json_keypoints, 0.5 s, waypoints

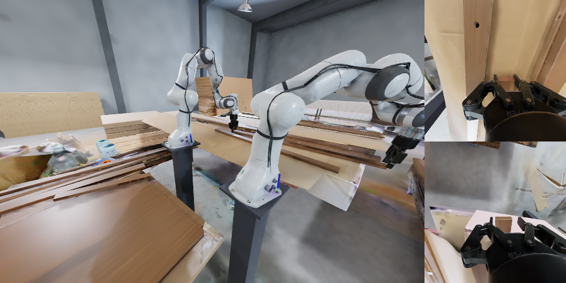R 653 -702 360, 0 12 -99, -99 -14 -1, 71. L 498 258 356, 1 -9 -100, 99 15 0, 50. Camera -492 -571 737, 61 71 -36, 76 -65 1
{"right": {"points": [653.6, -715.9, 479.6, 698.2, -695.6, 361.0, 607.7, -708.6, 359.9]}, "left": {"points": [496.6, 269.0, 475.9, 532.4, 263.2, 356.3, 463.5, 252.6, 356.5]}}

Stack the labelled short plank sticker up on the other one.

{"right": {"points": [655.3, -711.7, 467.9, 699.7, -693.7, 348.7, 608.9, -707.4, 348.2]}, "left": {"points": [497.1, 269.0, 475.7, 517.9, 261.0, 356.1, 478.2, 254.9, 356.4]}}
